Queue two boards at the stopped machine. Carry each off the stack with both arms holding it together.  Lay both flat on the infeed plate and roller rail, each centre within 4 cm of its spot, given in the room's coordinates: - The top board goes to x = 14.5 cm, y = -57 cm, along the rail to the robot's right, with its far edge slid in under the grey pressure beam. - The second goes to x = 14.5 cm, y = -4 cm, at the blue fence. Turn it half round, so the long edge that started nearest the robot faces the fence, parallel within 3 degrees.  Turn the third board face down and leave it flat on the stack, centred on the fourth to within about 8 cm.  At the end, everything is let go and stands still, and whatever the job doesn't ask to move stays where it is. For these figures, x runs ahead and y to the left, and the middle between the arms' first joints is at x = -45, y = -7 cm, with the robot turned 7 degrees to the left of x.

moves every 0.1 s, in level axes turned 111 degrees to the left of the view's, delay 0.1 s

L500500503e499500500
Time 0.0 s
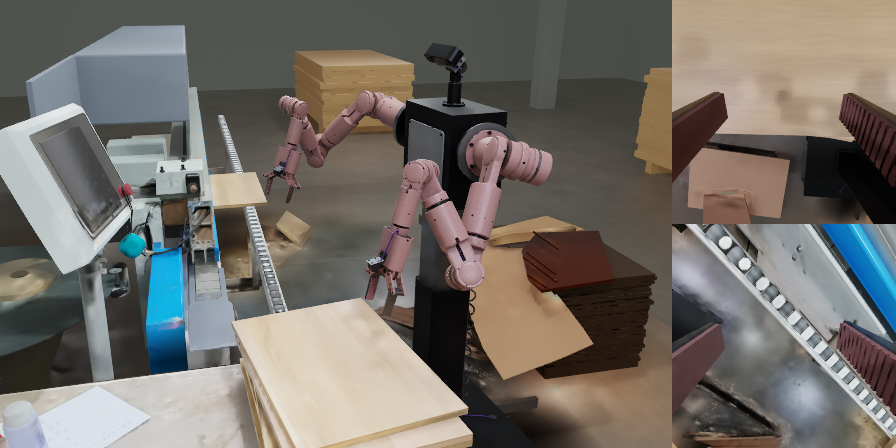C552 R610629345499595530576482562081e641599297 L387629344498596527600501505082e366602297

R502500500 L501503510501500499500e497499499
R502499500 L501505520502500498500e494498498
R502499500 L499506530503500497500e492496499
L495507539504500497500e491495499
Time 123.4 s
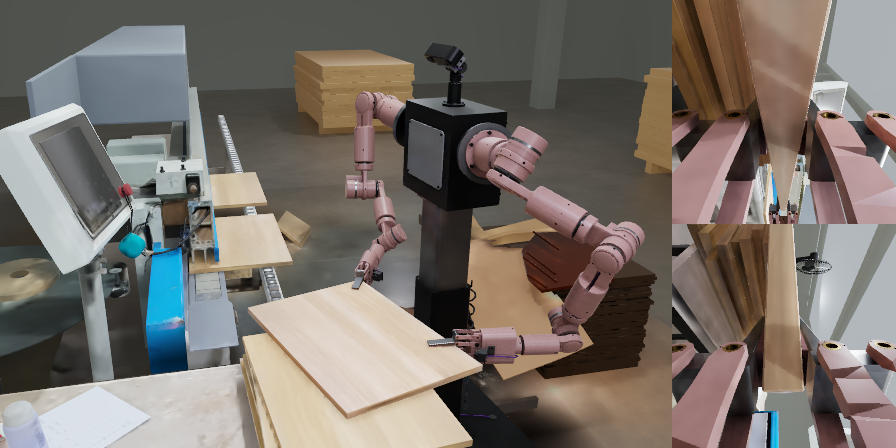C552 R455648330418501557499400501015e577616263 L371648317529500596500400500015e330586232

R500486500 L500486499
R500485500 L501485500
R500485500 L501485500
R500489500 L500489500
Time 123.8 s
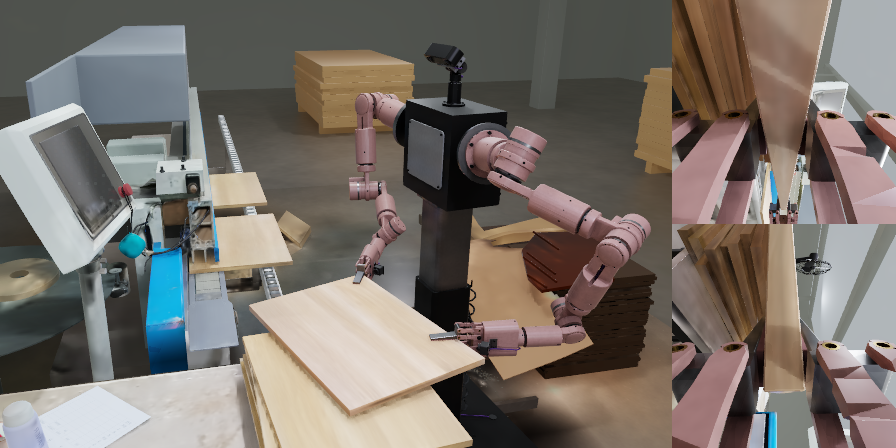C552 R455644329418502557499400503015e579618259 L371644316529502596499400502015e327581232

R501489501 L500489500
R500485500 L500485500
R500484500 L500484500
R500485500e500500491 L500485500
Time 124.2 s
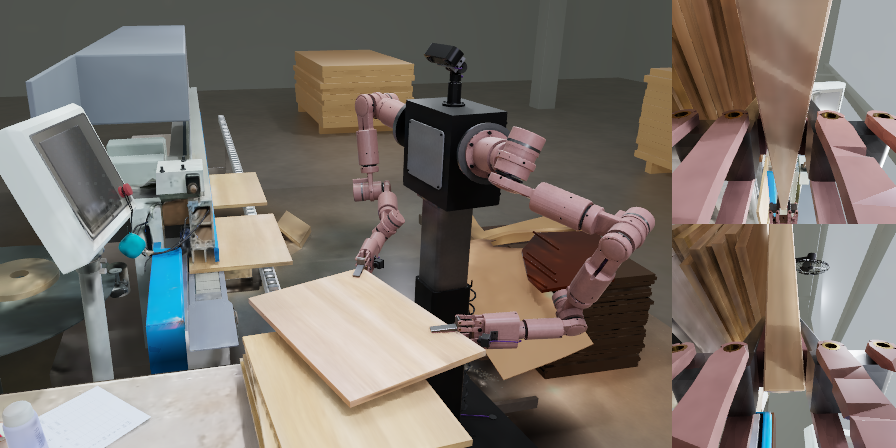C552 R455639329418502557499400503015e579618255 L371639316529502596499400502015e325577233

R500488501 L500489500
R500494501 L500495500
R500498500
hold
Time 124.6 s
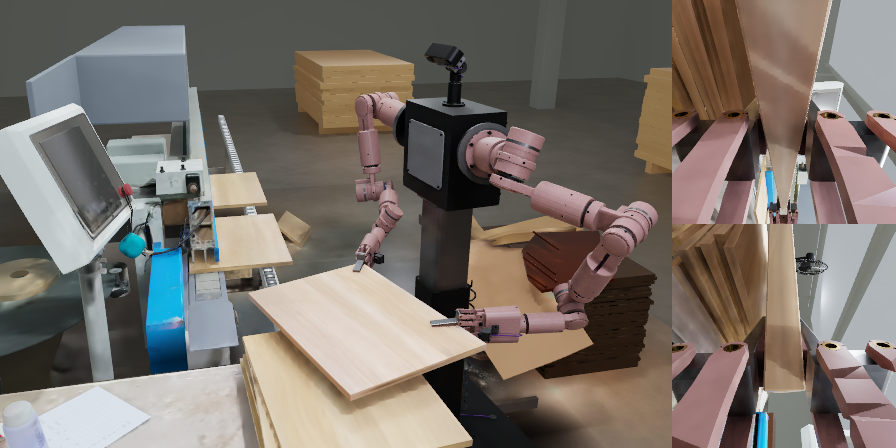C552 R455636330418502557499400503015e579618252 L371636316529502596499400502015e324574233

hold
R500498501
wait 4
R506500499 L506500501
R512500499501501500490 L512500502500501500490
R514501498 L514500502
R514501497500501500490 L513500502500502500490
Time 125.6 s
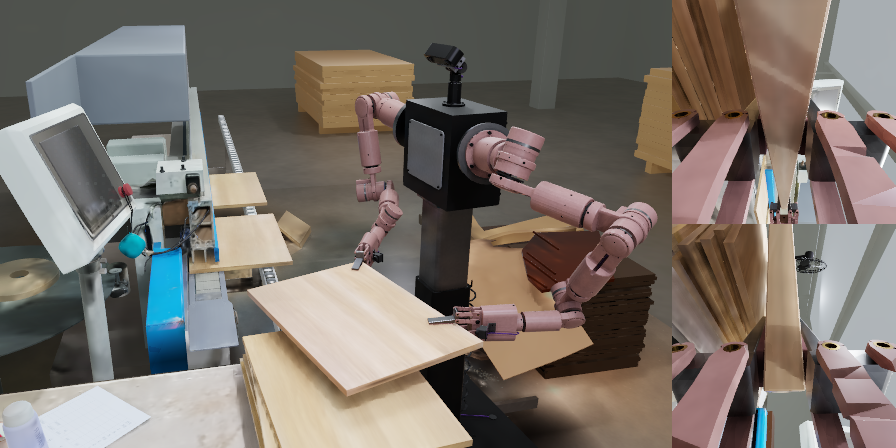C552 R458635329418502558500400502015e581619251 L374635316530502595500400502015e324574233

R514500498 L513500502
R511500499500501500490 L511500502
R511501499 L511500502500501500490
R513500498500501499490 L513500502
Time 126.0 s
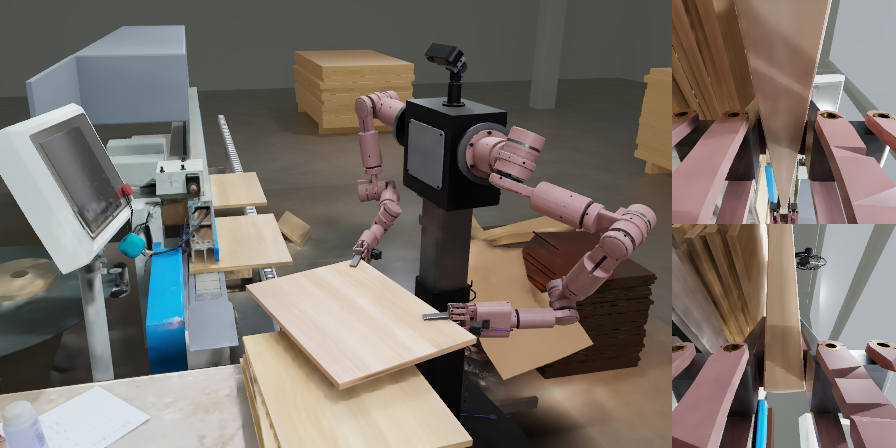C552 R463635329419501559500400502015e585620247 L379635317532502595500400502015e324576233

R514500498 L514500502500502500490
R514501498500502500490 L513500502
R514501498 L514500502
R511500498 L511500501
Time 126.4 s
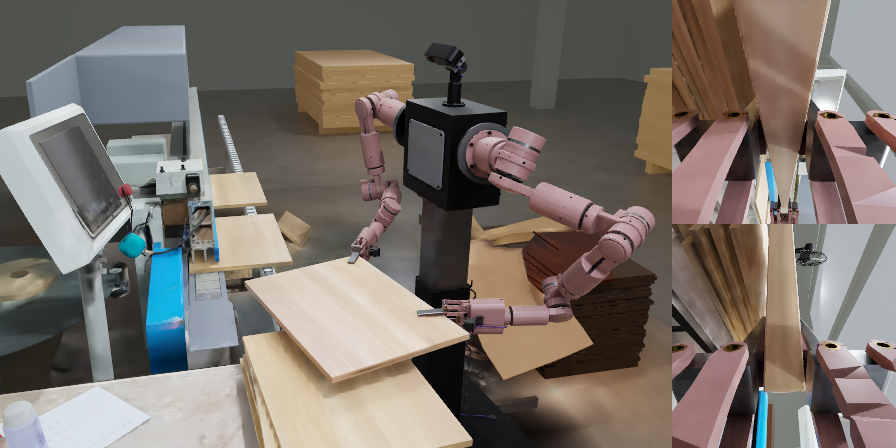C552 R469635328421502561499400502015e589621243 L385635318534502594500400502015e325578233

R511500498 L511500502500501500490
R513500498500501500490 L513500502500502499490
R514501498 L514500502
R514501498500502500490 L514500503500501500490
